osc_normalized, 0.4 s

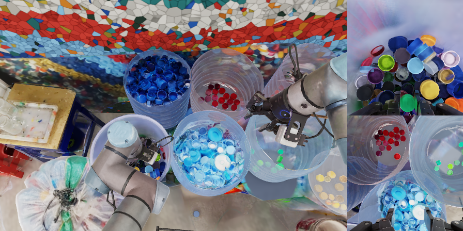R 472 -244 393, 11 24 -96, -79 -56 -23, 50. L 511 135 116, -1 1 -100, -78 63 1, 24. Camera 299 41 1005, 37 -9 -92, -23 -97 0

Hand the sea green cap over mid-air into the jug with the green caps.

[0.019, 0.143, 0.002, 0.191, 0.121, -0.037, -0.15, -0.014, -0.031, 0.139, 0.000, 0.000, 0.000, 1.00]
